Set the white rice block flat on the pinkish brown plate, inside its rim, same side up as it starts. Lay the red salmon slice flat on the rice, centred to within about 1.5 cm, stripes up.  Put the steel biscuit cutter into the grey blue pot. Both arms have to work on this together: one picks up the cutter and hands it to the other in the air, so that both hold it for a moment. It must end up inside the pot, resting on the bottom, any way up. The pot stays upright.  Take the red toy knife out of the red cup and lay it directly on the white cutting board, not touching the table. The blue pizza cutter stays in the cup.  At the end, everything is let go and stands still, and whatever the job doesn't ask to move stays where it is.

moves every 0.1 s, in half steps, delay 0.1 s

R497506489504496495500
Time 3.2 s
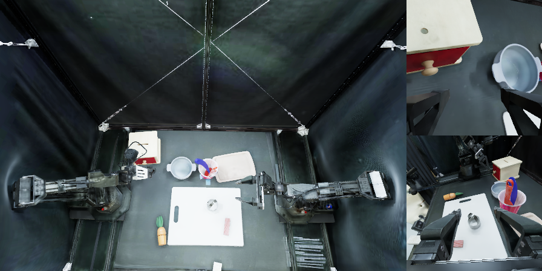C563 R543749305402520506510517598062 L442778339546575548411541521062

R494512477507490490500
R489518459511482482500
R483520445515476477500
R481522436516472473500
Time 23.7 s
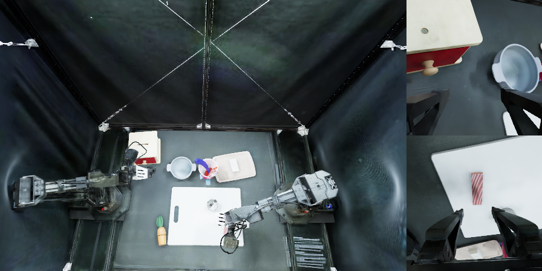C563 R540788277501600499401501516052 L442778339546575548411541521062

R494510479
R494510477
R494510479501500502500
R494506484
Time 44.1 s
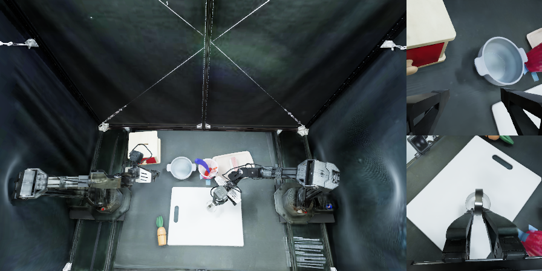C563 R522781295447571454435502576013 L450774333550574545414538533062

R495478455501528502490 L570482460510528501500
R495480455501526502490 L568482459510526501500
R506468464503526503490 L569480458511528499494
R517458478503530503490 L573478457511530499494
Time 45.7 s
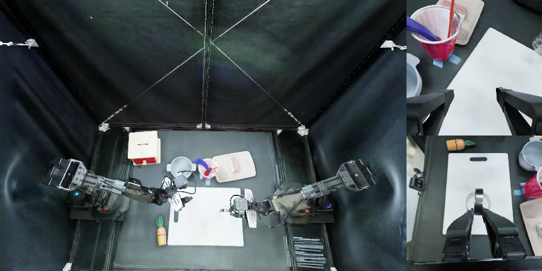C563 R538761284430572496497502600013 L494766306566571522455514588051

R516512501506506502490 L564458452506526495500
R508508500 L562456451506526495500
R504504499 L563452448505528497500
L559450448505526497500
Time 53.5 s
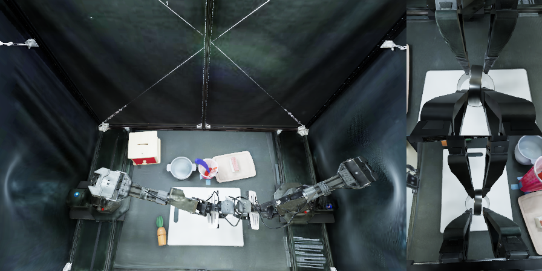C563 R541764285430572502501499600026 L535765286567574501502496600011

R500496492 L501472496498500493491
R500498492 L501468496498500493491
R501498490 L499470496498500493491
R501496490 L499468496498500493491
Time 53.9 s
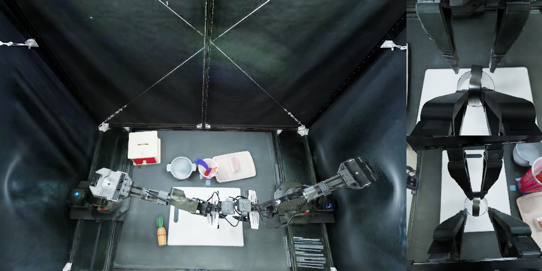C563 R541763285430571502501499600037 L535766286567574502502496600010

R517482490 L499470496498500493491
R534464491 L500470494496500493491
R530462503500510506500 L477466500496498493491
R519470508505520512500 L454464501495496494491
R500488513508522515500 L437460517496486493491
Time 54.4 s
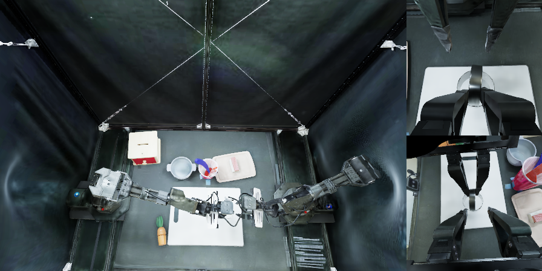C563 R544758287428569506508499600037 L533767286566575502501496600010

R490504514513520514500 L431460528496480491491
R487516515511518512500 L435466529498480491491
R487520515512518510500 L439472536499480489491
R487516517514518510500 L438478542500478492491
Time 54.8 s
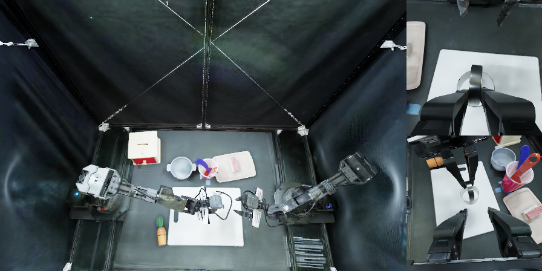C563 R542756291423561520524498597037 L522767292566575510488497599010

R487516517514518510500 L438482547500476492491
R487512517514518510506 L437482550500474492491
R488508519512520510506 L434478554500474494491
R490506520512520510500 L434480554500476494491
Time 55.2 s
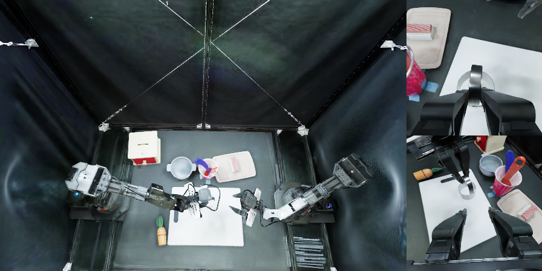C563 R539758296423554535538495592041 L512768300565574520473498596010

R490502520511520512500 L433480558500474494491
R486496519511520514500 L433480558500472494491
R487494517511520514500 L432480555500474494491
R486492519511520514500 L435480560500474494491
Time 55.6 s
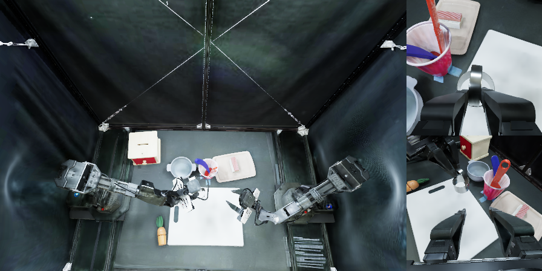C563 R537758302426546549552493585043 L500768309561573530458498591010

R486492521510522515500 L434482562499472496491
R486492521510522515500 L436486563499472496491
R487494523510522515500 L441486566499472496491
R486494525511524514500 L446484572499472496491
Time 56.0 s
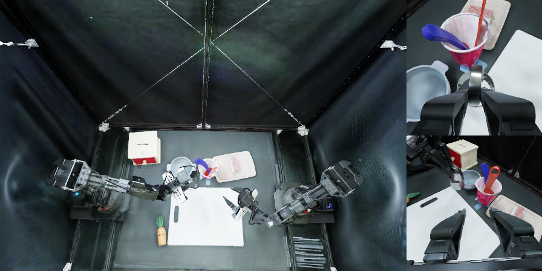C563 R534758306430538561564494577043 L490767319557573539444499583010

R486494525511524514500 L448486570499472496491
R486496527510526515500 L453490574499470496491
R485498529511528518500 L460494574499472496491
R487496523510522515500 L469496557499478498491
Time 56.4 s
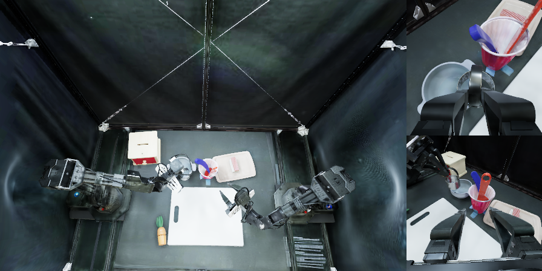C563 R531758312438529573576496565043 L482767331550572548431500573010

R484498525512524516500 L475504543501484498491
R483500528511528518500 L482512532501490496491
R490500520509522513500 L488512521501494498491
R491498516509518513500 L490504514
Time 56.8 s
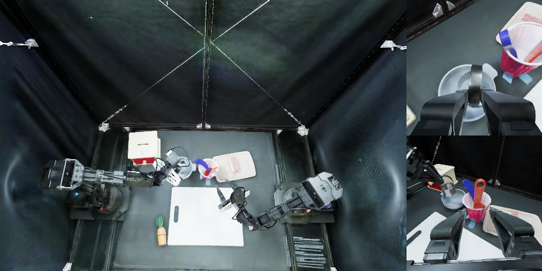C563 R528758317449519584585500552043 L479769339546572552425500566010

R492498514509518513500 L493498504
R494498515507518512500 L496496501
R494496513506512508500 L496496501
R495496509503506505500 L495496503
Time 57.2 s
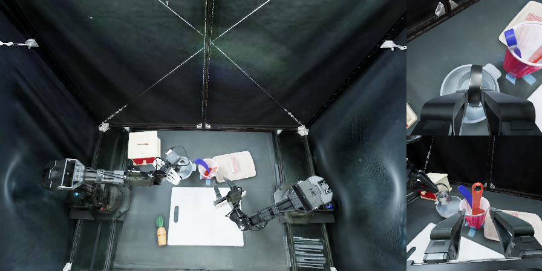C563 R526759321457513589590504543043 L478769340545573552425499566010

R496496507 L496496501
R496494507503502505500 L496494501
R496496507 L495494503
R497496503 L496496501
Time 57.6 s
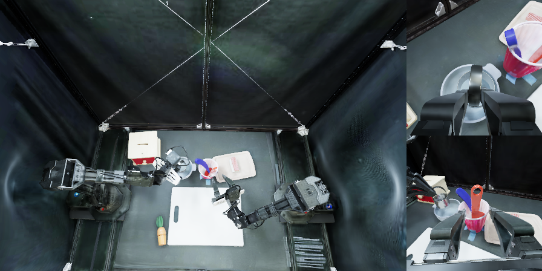C563 R525759324459512591591505540043 L478769340545573552425499566010

R499494498 L496494501
R500494492 L498494501
R502494492 L498494501
R502496492 L496494501
R502496492 L496496501
R502494492 L496496501
R502494492 L498494501
R502494492 L498494501
R502494492 L497494503
R502494492 L497494503
R502494492 L496496501
R502494492 L498494499
R502494492 L498494501
R496494505503504505500 L496516505
R492496519504506507500 L494540507
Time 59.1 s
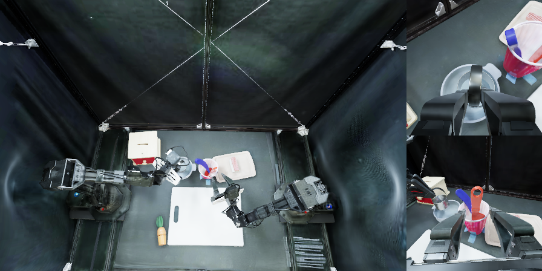C563 R524759325460511591592505540043 L478770340545572552425500566010

R490498528504508507500 L493558508
R492498527504508507500 L493558508
R492496519502506507500 L493548508
R492496514502504507500 L494538507
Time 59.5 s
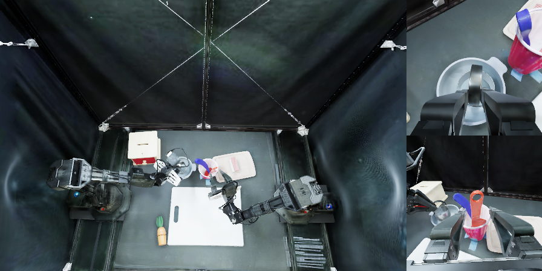C563 R522760330464508593593508536043 L478779341545572552424501565010

R494494515502504507500 L494530505
R494498513503504505500 L494526505
R497496510 L495520503
R499494502 L495516503
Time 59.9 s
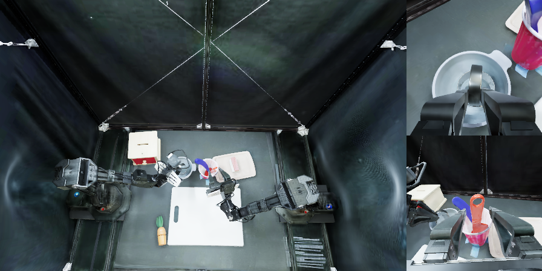C563 R521760333466507594594510533043 L478785341546572552425500566010

R501494498 L495514503
R501494496 L495514503
R500494494 L495514503
R500494494 L493512502
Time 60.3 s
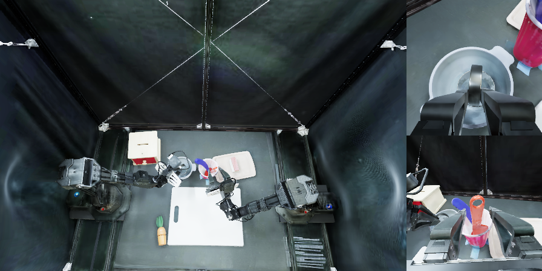C563 R521760334466507594594510533043 L478788341546572552425500566010

R501496496502500501460 L493506502
R501496496501500502460 L493500502
R502498494502500501471 L495498503
R502498494502500501477 L495498503
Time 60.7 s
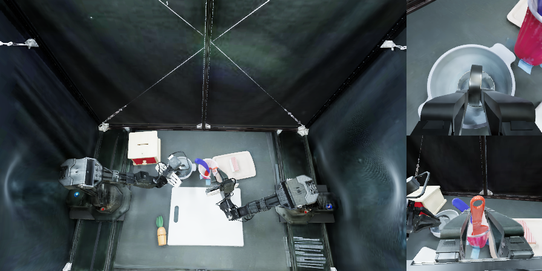C563 R521760334466506594594511533024 L478789341546572552425500566010

R500496494502500501477 L493498502
R500496494499498502477 L493496502
R500496494 L493496502
R502496494 L493498502
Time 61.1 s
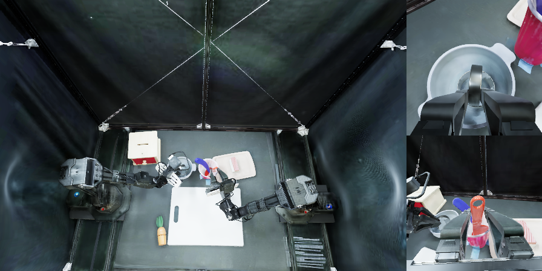C563 R521760334466506594594511533024 L478790341546572552425500566010

R502496494 L495496503
R502496494 L493496502
R502496494 L495496503
R502496494 L493496502
R502496494 L493496502
R502496494 L495496503
R502496494 L495496503
R502496494 L493498502
R504496495 L495496503
R502496494 L493496502
R504496495 L496496501
R502496494 L496496501
R502496494 L497494503
R504476493 L495496503501498498525
R506456493 L497494503501498498525
R508436494 L495496503501498498518
R507426492 L495496503
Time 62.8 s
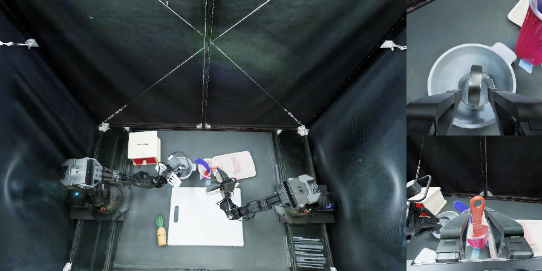C563 R521756334466506594594510533024 L478790341546572552425500566032

R507416490 L495494503
R507412490 L495496503
R505420489 L496496501
R506420487 L493486496
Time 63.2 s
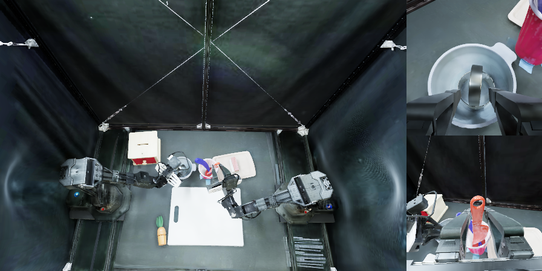C563 R522744334467506594594510533024 L478790342546572552425500566033

R504414485 L488474492
R506406485 L485468487
R506434487 L491474489
R497458468495494494490 L485466481
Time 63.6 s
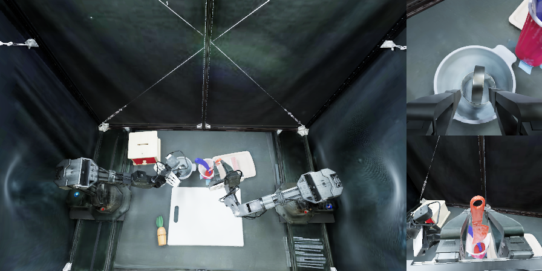C563 R523731334467506594594510533024 L476787341545572552424501565033

R490474447490488485490 L476452476
R487494436485482481490 L465436469
R488516440481478478490 L458434467
R493518458484484483490 L466452475
